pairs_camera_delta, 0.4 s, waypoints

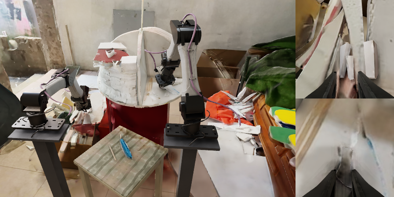R 85 -76 1242, -16 47 87, 92 -25 31, 20. L -470 67 1529, -25 29 92, 94 -17 31, 27. Camera 1158, 0 -85 -52

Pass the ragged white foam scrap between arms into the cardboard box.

R: position x=-2 y=-28 z=-18 rotation rx=+2.4 ry=-0.8 rz=-0.3 grip=-20 | L: position x=+12 y=-46 z=-61 rotation rx=+1.9 ry=+6.4 rz=+4.1 grip=+1
